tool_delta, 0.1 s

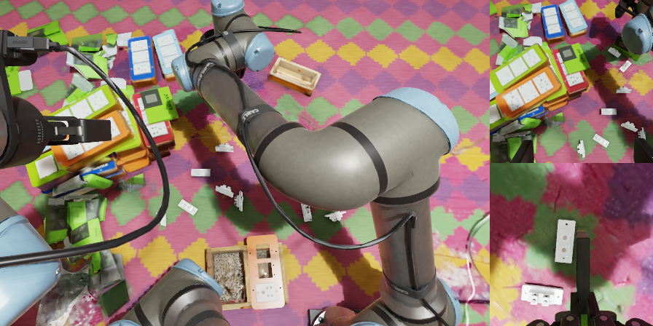R -39 785 586, 0 100 -1, 59 0 81, 9. L -252 383 213, -2 87 50, 100 2 1, 87. Camera 874, 0 92 39, 100 0 0

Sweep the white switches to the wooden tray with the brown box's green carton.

R498453499500501484491 L500500500
